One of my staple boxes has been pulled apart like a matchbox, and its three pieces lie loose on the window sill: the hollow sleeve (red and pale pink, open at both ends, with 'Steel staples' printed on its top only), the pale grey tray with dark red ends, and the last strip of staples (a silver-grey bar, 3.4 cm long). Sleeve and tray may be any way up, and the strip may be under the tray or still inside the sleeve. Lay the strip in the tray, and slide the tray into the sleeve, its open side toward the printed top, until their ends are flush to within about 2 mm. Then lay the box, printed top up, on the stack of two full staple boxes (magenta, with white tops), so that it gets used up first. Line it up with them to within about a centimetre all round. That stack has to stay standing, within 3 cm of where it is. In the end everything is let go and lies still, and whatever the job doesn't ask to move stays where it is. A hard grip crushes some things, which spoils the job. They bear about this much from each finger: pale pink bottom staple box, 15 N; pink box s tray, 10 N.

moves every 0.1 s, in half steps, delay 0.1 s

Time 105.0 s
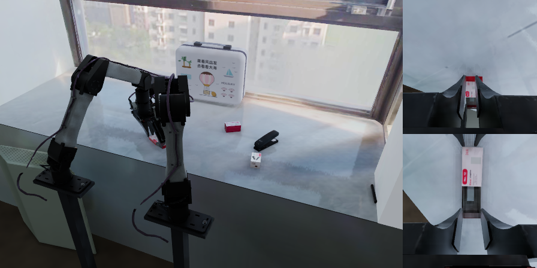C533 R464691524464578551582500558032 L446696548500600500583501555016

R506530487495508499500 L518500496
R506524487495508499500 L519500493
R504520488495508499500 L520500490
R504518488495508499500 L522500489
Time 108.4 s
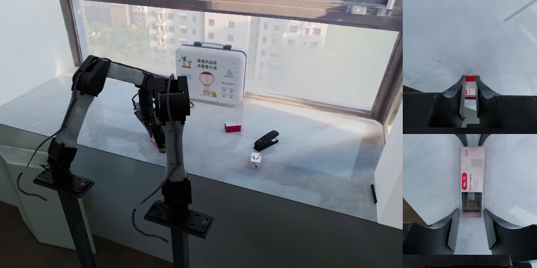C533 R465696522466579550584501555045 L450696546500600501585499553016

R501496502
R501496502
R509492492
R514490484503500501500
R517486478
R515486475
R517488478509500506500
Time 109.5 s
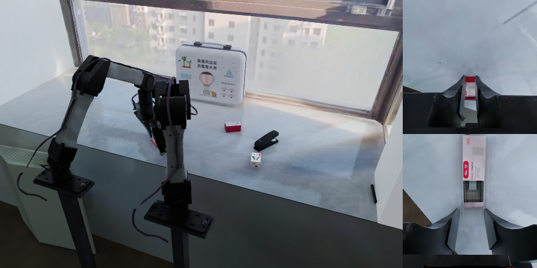C533 R467696518463574557584500554045 L449696546501600501585499553016

R511492487517500513500
R508492490510500508500
R506494494
R506494494
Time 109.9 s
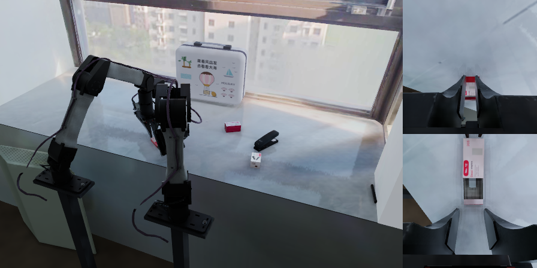C533 R467695517460566563584500554045 L449696546501600501585499553016

R506494494
R506494494
R506494494
R506494494
R506494494
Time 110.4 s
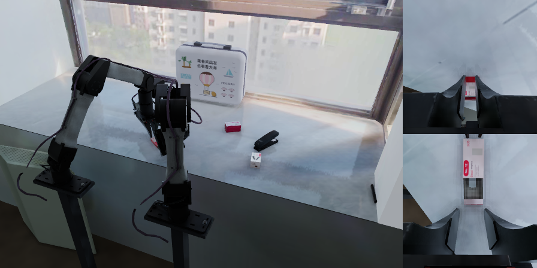C533 R467695517459566563584501554045 L449696546501600501585499553016

R504494495
R501494497
R499494498
R498494501
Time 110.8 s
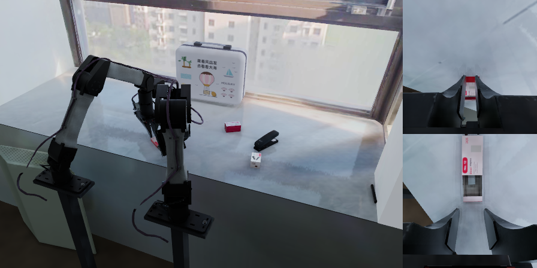C533 R468695516459566563585502553045 L449696546501600501585499553016

R497496502
R498496504
R498496504
R498496504
R498496504
R498496504
R498496504
R498496504
R498496504
R497496502
R498496504
R499496503
R499496503
R499496503502500499495
R499496503502500499495
R499496503502500499495
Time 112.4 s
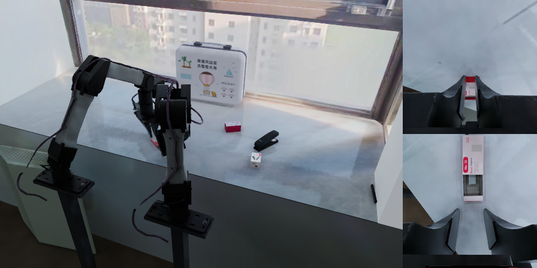C533 R468695516459567563585502553043 L449696546501600501585499553016

R499496503502500499495
R499496503502500499495
R499496503502500499495
R499496503502500499495
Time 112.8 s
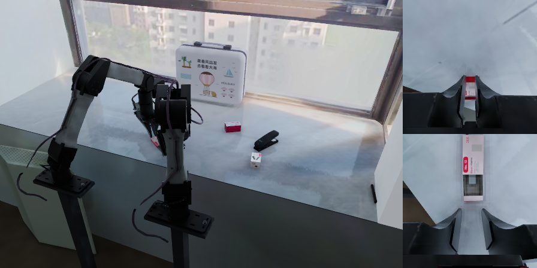C533 R468695516459567562585502553036 L449696546501600501585499553016

R500496504502500499495
R500496504502500499495
R500496504502500499495
R500496504502500499495
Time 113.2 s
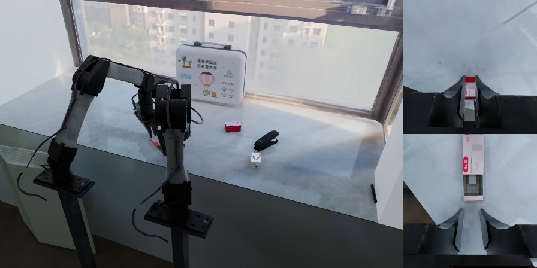C533 R468695516459567562585502553029 L449696546501600501585499553016

R503496505502500499495
R501496506502500499495
R500496504502500499495
R500496504502500499495
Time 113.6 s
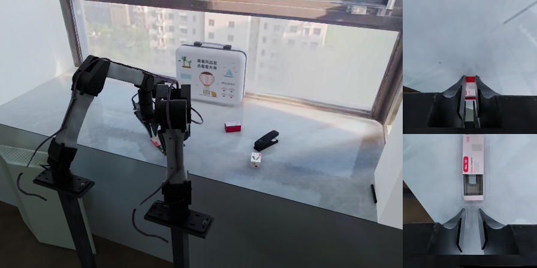C533 R468695516459567562585502553021 L449696546501600501585499553016

R501496506502500499495
R501496506502500499495
R501496506
R501496506
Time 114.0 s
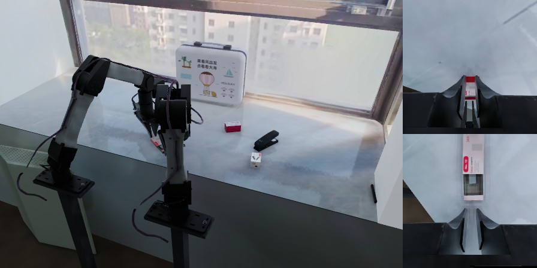C533 R468695516459567562585502553016 L449696546501600501585499553016

R501496506
R501496506
R500496504
R502496503 L503500493498500501500
R502496503 L507500489
R502496503 L509500485497502502500
R501496502500500500500 L508500483
R501496502 L513500478
R501496502 L513500476
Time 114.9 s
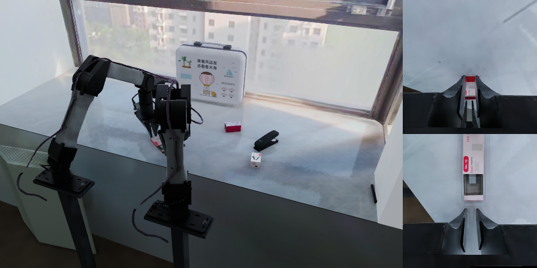C533 R468695516459567562584502554015 L450696546501600501585499553016

R501496502 L512500474495500503500
R501496502 L510500475495500503500
R499496503 L509500473493500504500
R499496503 L509500473493500504500
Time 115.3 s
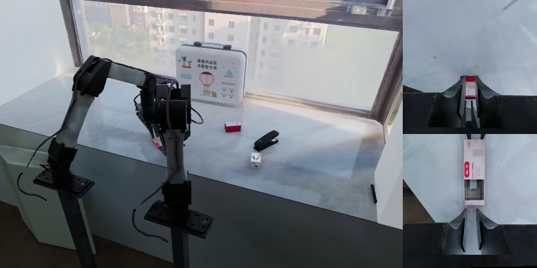C533 R468695516459567562584502554015 L452696544501600501585499552016

R499496503 L510500470493500504500
R499496503 L510498470493500504500
R499496503 L510500470494500506500
R499496503 L509500469494500506500
